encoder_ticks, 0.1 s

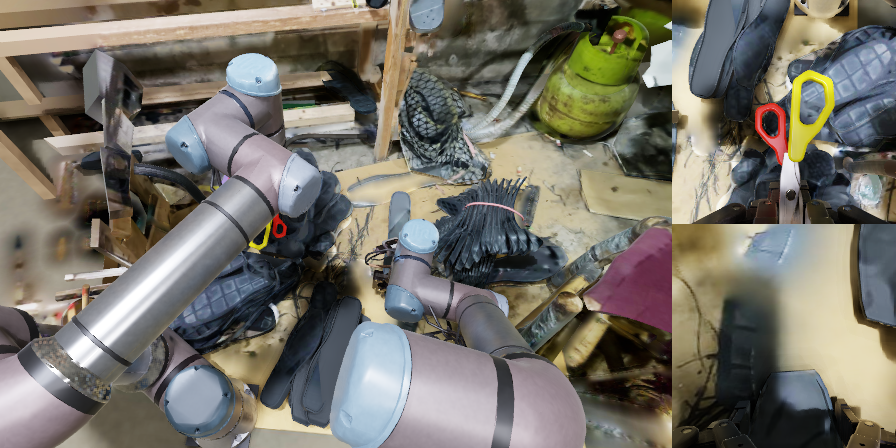R joints 79 -97 148 -140 -90 -4, 316 -158 14, 0 0 -100, 12 99 0, 71. L joints 58 -105 105 -89 -90 -31, 390 146 308, -1 0 -100, 0 100 0, 17. Camera -90 -10 1001, 53 3 -85, 8 -100 2
2945,950,3726,451,1023,2004,71,2711,849,3242,1040,1022,1697,17

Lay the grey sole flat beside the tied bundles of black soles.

2941,953,3731,444,1022,1995,31,2711,849,3242,1040,1022,1697,0
